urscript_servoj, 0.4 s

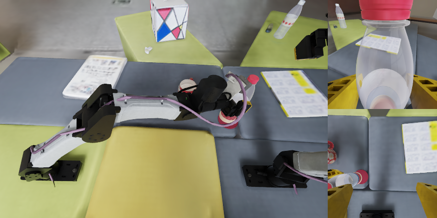R joints -12 78 98 -84 -6 -11, 277 -444 318, 45 1 -89, 1 -100 0, 94. L joints -71 151 126 14 -1 -5, 248 -290 163, 34 -92 -19, -93 -36 8, 65. Camera -79 -18 573, 54 2 -84, 3 -100 -1
servoj([-0.2133, 1.3653, 1.7125, -1.4621, -0.1010, -0.1989]) # right
rq_move(0) # right
servoj([-1.2306, 2.6433, 2.2060, 0.2402, -0.0130, -0.0820]) # left
rq_move(80) # left

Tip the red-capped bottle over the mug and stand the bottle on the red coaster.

servoj([-1.2417, 2.6986, 2.2635, 0.3072, -0.0102, 0.0007]) # left
rq_move(191) # left
